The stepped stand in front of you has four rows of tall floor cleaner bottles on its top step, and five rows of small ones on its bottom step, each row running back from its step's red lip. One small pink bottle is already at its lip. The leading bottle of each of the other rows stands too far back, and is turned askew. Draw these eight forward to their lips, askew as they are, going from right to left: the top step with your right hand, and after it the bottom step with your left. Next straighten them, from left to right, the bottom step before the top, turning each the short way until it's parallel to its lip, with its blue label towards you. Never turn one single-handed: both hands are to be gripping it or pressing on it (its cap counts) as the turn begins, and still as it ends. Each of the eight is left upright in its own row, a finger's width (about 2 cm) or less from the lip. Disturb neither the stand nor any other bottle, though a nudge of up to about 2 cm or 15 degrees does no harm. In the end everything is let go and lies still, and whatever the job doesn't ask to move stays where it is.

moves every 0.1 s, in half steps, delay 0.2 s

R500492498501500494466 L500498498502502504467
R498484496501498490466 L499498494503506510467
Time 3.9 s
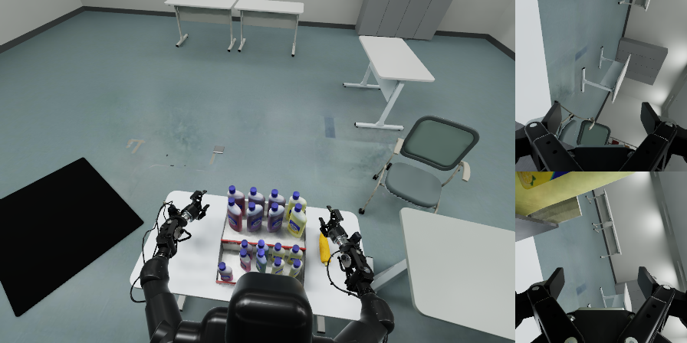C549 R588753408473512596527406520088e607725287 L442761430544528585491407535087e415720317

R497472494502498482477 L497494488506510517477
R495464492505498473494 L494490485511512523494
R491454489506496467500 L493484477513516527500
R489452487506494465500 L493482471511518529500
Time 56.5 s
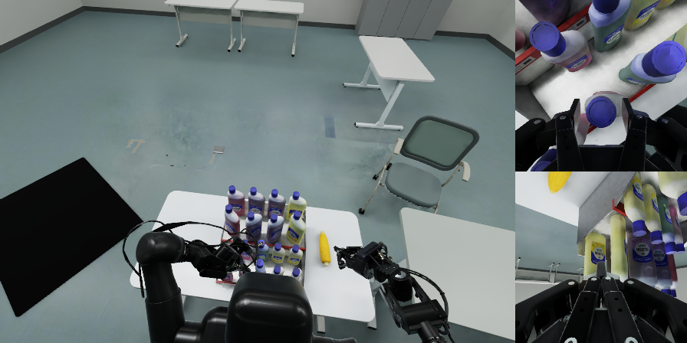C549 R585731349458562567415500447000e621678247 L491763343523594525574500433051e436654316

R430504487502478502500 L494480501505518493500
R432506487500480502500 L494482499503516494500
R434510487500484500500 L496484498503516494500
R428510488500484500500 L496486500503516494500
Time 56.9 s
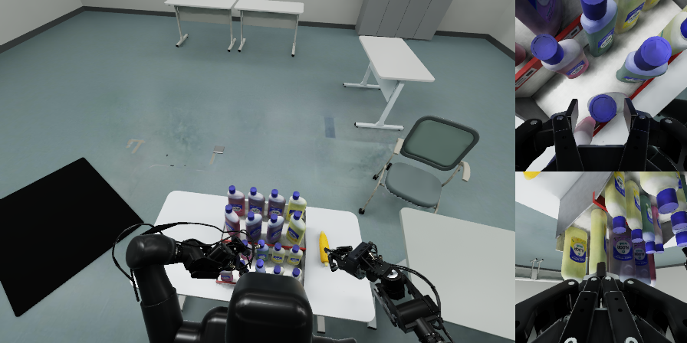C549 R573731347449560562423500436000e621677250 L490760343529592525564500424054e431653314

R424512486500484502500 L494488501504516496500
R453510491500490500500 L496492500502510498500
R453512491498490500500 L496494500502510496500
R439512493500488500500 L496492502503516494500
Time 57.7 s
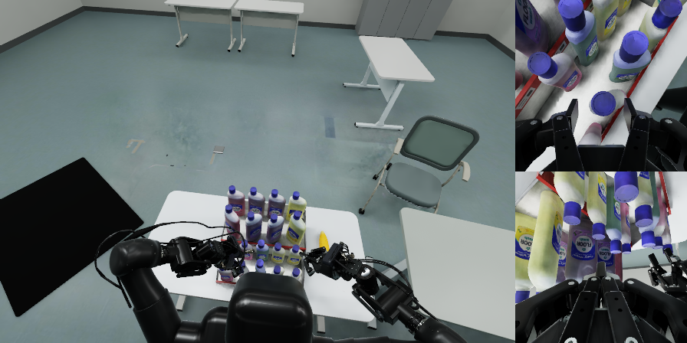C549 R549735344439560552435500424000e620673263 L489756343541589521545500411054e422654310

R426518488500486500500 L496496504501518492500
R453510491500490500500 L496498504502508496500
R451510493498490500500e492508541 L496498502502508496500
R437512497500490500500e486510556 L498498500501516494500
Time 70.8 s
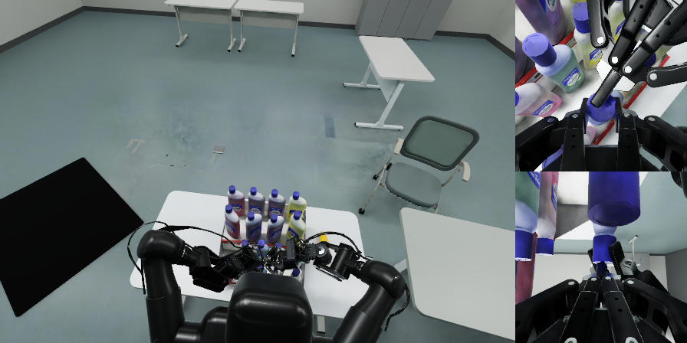C549 R507752339413549503497500400000e602684305 L509759339545583532558500419030e435661321

R504510498 L504498502
R504510498
R504510498
R504510496
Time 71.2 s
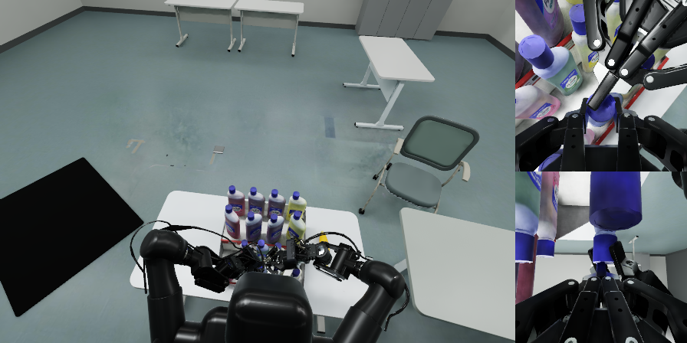C549 R507752340413549503497500400000e602684305 L509759339546582533558500419030e437660321

R504510496
R504510498
R504510498
R504498496 L502498502500500498525
R504488496 L502496502500500498525
R506478497499498494500 L492480497502502500519
R506474499501498492500 L483464492502506500505
R508470501501500490500 L483444488502510498500
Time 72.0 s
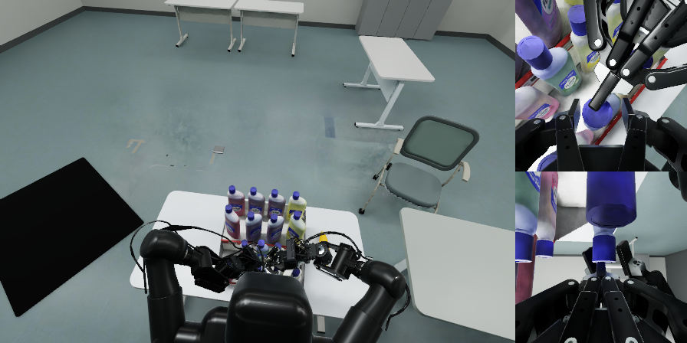C549 R508751339414551502497499400000e602682305 L509758339547582533557500418051e436659320

R512468501500500486500 L485430492502512498500e450456445
R510472501503500488500 L490440497502508498500e461466454
R518482500502500486500 L504438502505510493500
R532490497500500480500 L516432496505516491500
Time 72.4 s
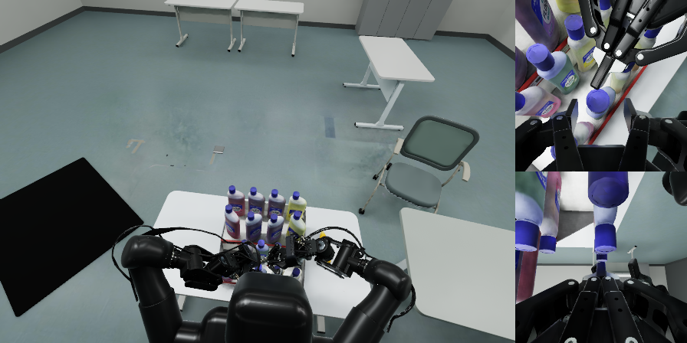C549 R510746339419558502497499400000e602676303 L506749336549582529551500414054e428653313

R530492499500498482500 L516436500505514491500
R538510498500498484540 L531460509507514487460
R554532496500500480540 L549480509508516481460
R546530497500502484540 L539494504504512485460
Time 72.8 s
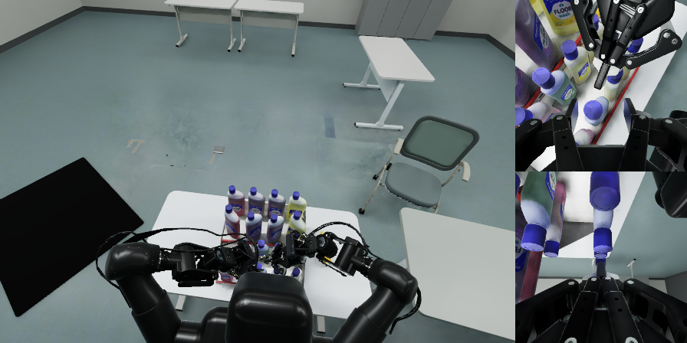C549 R516745338426568501498499400005e602671300 L509737335556579526542500409048e423651307

R534524496501500490525 L528520499504508485477
R534526496501500492512e500492496 L528532501506506483492
R530524497e498492498 L521542494501504488500
R522516500500500496500 L517532494499504490500
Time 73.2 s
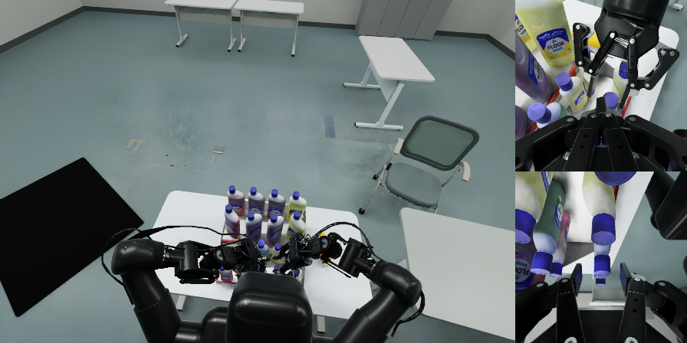C549 R524751338434575502497500400051e603670299 L518736337568569526534502406000e424654311

R516510500 L512528495499502492500
R512506501 L506524497501500492500
R510504499 L504522496501502494500
R508504499 L504520496499502494500
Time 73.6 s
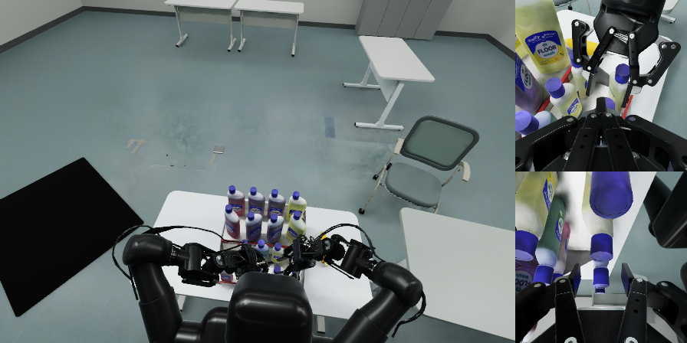C549 R528754337435576502497500400053e603669298 L521742337573563525532501405000e426660317

R508504499 L506518497499500494500
R508504499e494490501 L504518500501498494500
R508504501502500498500e492488501 L504518500
R504500504 L502512496500500498500
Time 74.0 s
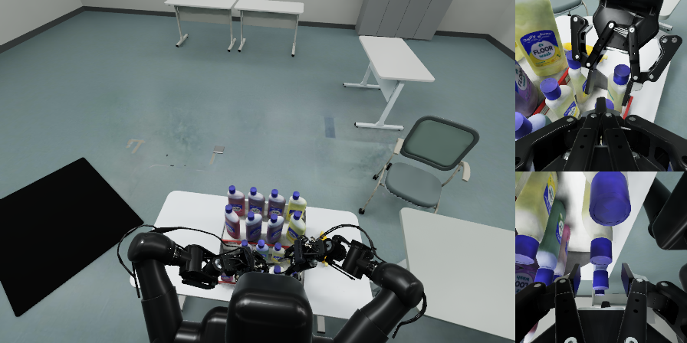C549 R530755337435576501497499400053e603669298 L522745336577559526532500405000e427664320

L500504498e492512505
Le492510501
hold
hold
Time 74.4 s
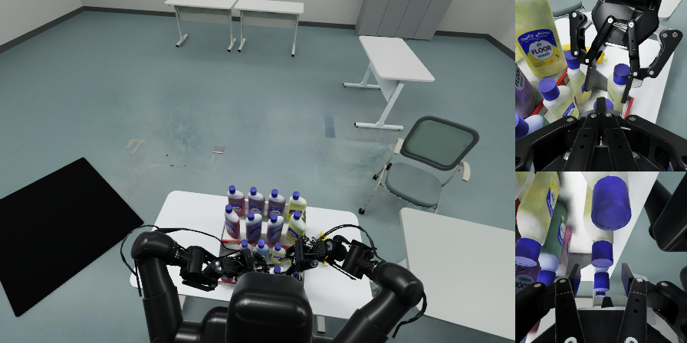C549 R530755337436576502497500400053e603668298 L523747336577558526532501405000e428667322

hold
R494514499 L508516503
R488526499 L517528506
R490522497 L516524502
R490520497 L516520500
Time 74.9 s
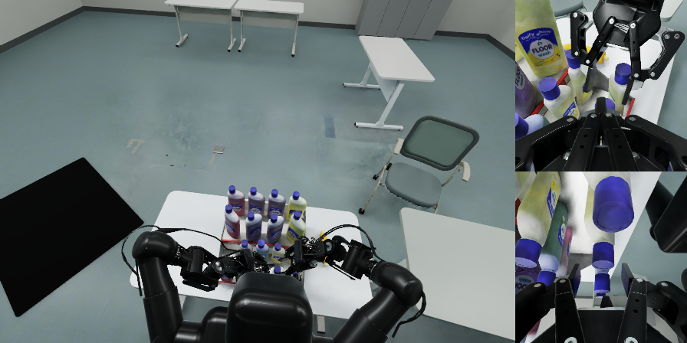C549 R530757337436577503497501400053e602669299 L524748337577557527532501405000e428668323

R490522501 L516518502
R490520501 L514518502
R494514501 L512516501
R494510501e487498511 L510514501
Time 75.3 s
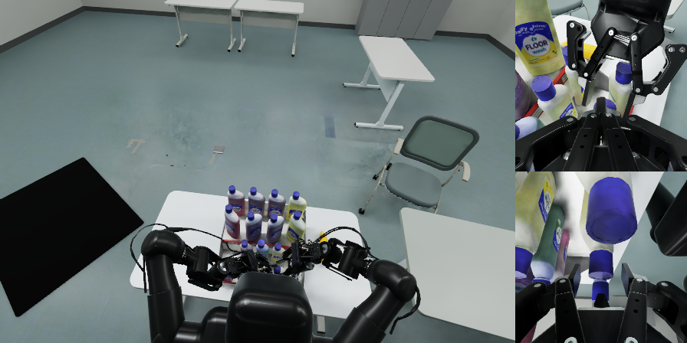C549 R528761337436577502497500400053e601671302 L526753337577558527532501405000e432672325

R496506502e487494509 L506510499
R498502502500500500460 L504510500
R498500504500500500460 L502510500
R500500504500500500470 L500514500
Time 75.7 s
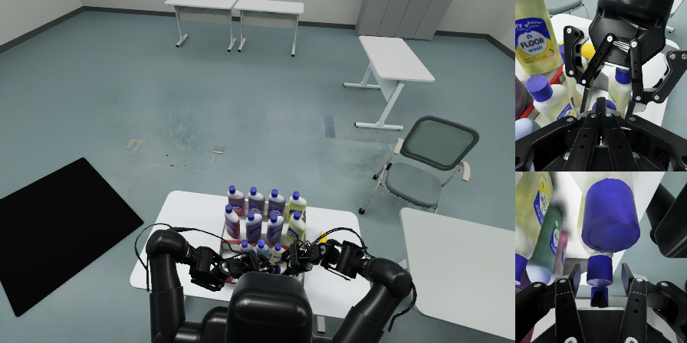C549 R527763337436577502497500400047e599671303 L528755338577557526532500405000e434674327

R500500502500500500480 L500514500
R500500502500502500480 L500510500
R500500502500502500480 L500508498
L498508498
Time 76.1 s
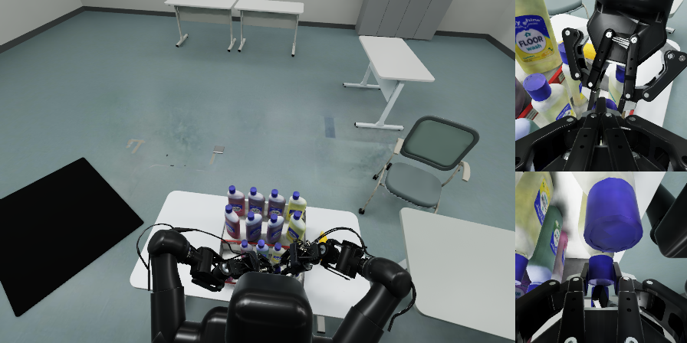C549 R527763337436577502498500400031e599671303 L528756338578557527532501405000e435675327

L498508498
L498508498
L498506498
L498506498
L498508498
R500492500 L498506498
R500486500 L498504498
R498486502 L498504498
R496488502500508502490 L496504498498508502500
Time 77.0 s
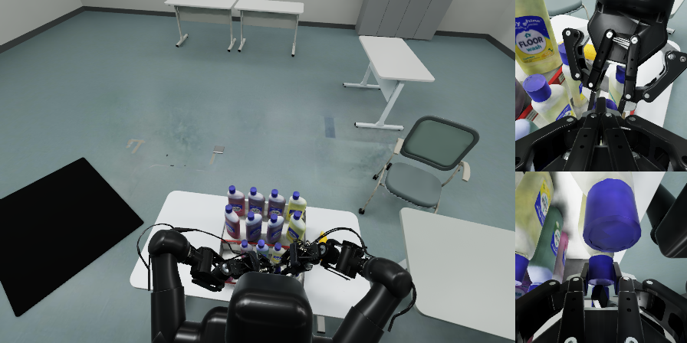C549 R527763337437577502497500400031e599670303 L529756338578556527532501405000e435675327

R494490503500516502490 L494502499498516502500
R494490503502526502490 L494504501500524504500
R496492502502534502490 L494506503500530504500
R496492498500536504490 L494506505500532502500
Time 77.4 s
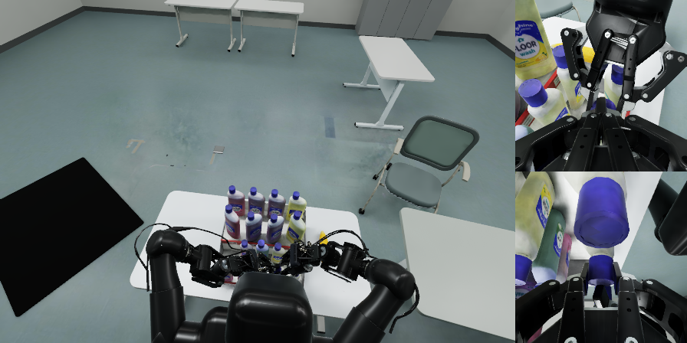C549 R527762337437578507488500401031e600669301 L529755337580556519523500403000e434674327

R496492500500536504490 L494506505500532502500
R496492498500536502490 L495506507500530502500
R496494498500536502490 L496508504500532502500
R494494497500530502490 L496508502500528502500
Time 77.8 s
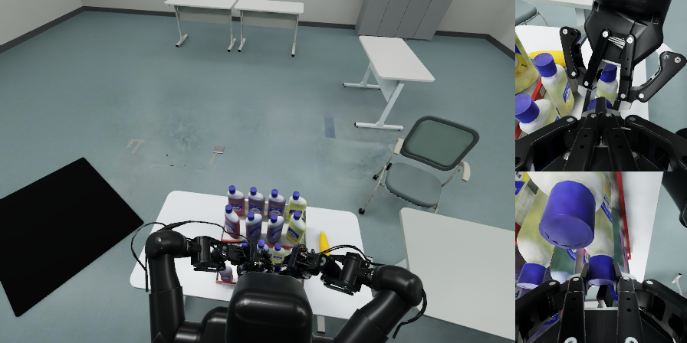C549 R527762338442577525461500408031e603669298 L529755337582557499499500400000e433674327

R494494497500524502490 L498508502500524502500
R492500497500512502490 L498512502500512502500
R492506497 L498516502
R492506497 L498514500
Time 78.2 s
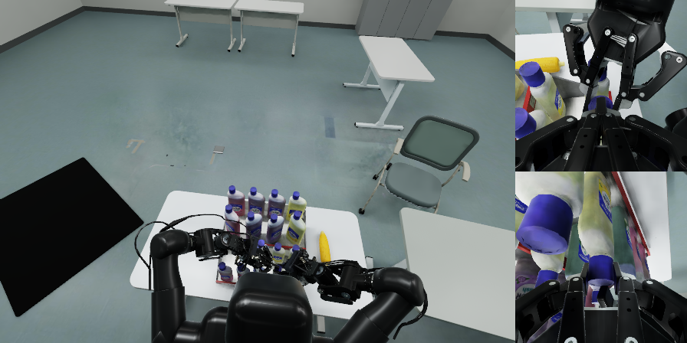C549 R528762338449578537442500418031e604669298 L529755337581557484481500402000e435676328

R492502499 L498510500
R494500501 L498508500
R496500500 L498508498
L498508498
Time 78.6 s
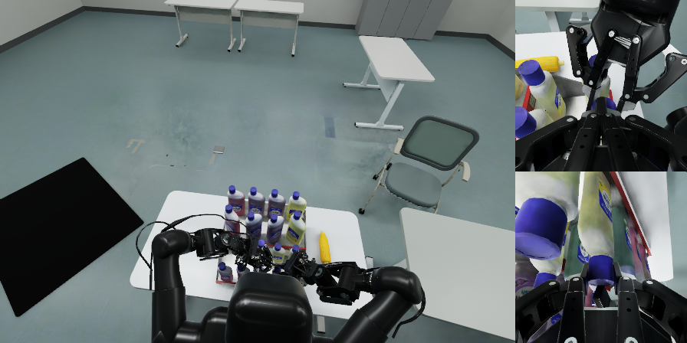C549 R527763338449577537441500419031e603670299 L529756338581557484480501402000e436677328

L498508498
L498508496
L498508496
L498508498
R498498498500498502523 L498496496
R498498498500498500524 L498486496
R509488493500494498518 L500482498500496500500
R521480488498488496500 L506480501500490496500
